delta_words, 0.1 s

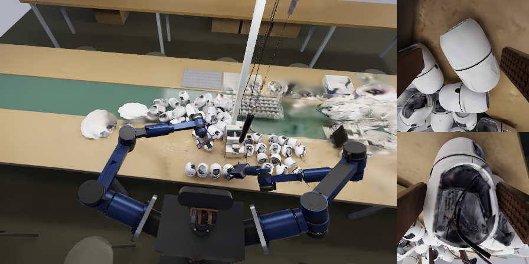R 221 1203 509, -35 87 35, -69 1 -72, 68. L 94 1192 698, 18 93 33, -85 31 -43, 73. Camera 1285, 2 83 55, 100 -3 0

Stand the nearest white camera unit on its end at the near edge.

R down 2 tipleft 1 close 10 L down 1 ccw 1 open 2
